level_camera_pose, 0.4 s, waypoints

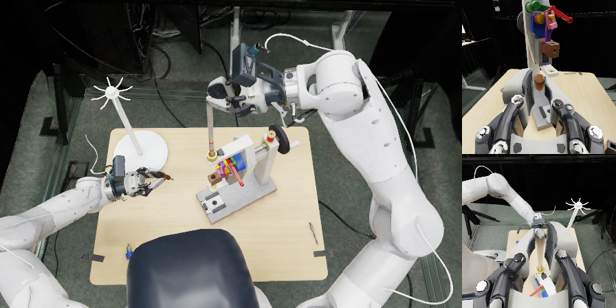R -27 590 416, -96 27 4, 4 0 100, 12. L -185 1006 420, 96 -24 16, 17 0 -99, 13. Camera 1255, 2 90 44, 100 -2 0
R493648354404527504504500600012 L454752355596476516517500401013

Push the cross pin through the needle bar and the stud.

R493671354404527503503500600000 L454752355596476516517500401000
